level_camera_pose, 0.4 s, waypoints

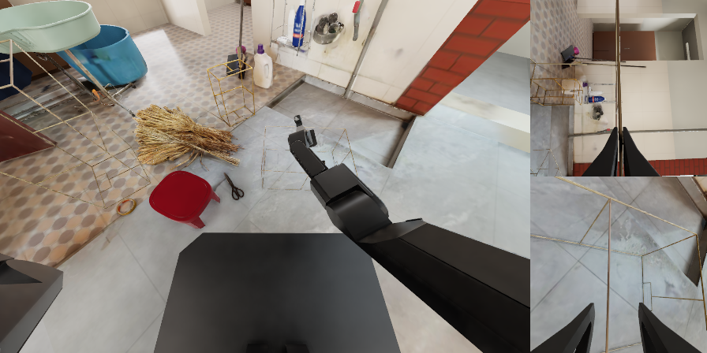R 194 529 493, 42 70 58, 87 -48 -4, 39. L -645 146 242, 7 -4 100, -2 -100 -4, 4. Base. Camera 773, -1 87 50, 100 1 0
R549632373542570558587452496039 L339537310507496600498400496004 B500500500

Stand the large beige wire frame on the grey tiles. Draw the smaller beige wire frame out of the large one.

R548624372541569559587451496040 L339537310507496600498400496000 B500501500
